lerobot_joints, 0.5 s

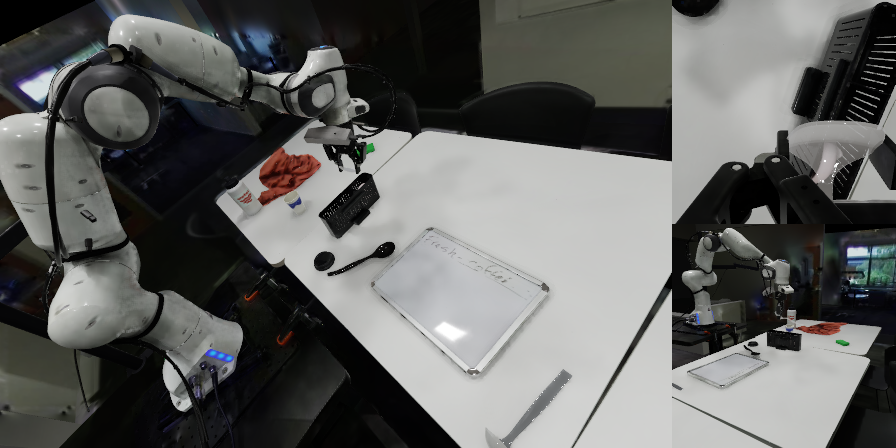R joints -14 33 17 -99 -3 123 -16, 631 44 242, -13 12 -98, -31 94 15, 57. Camera 224 -607 703, 29 71 -64, 67 -63 -39
{"j1.pos": -13.7, "j2.pos": 32.9, "j3.pos": 17.5, "j4.pos": -99.1, "j5.pos": -3.0, "j6.pos": 122.6, "j7.pos": -16.2, "grip.pos": 65}

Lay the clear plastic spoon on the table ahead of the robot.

{"j1.pos": -15.7, "j2.pos": 56.1, "j3.pos": 17.3, "j4.pos": -77.9, "j5.pos": -10.3, "j6.pos": 135.7, "j7.pos": -44.8, "grip.pos": 19}
